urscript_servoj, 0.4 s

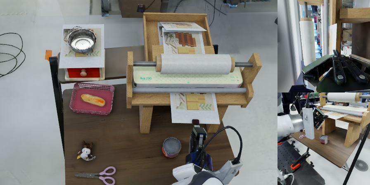R joints 82 67 -63 -150 -155 116 144, 569 -54 236, 99 -9 -8, -8 0 -100, 2. Camera 136 190 1093, 54 -7 -84, -4 -100 6
servoj([1.4347, 1.1749, -1.0918, -2.6232, -2.7065, 2.0313, 2.5202])
rq_move(250)

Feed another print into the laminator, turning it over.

servoj([1.3338, 1.2271, -1.0936, -2.4753, -2.7479, 2.0413, 2.5291])
rq_move(255)
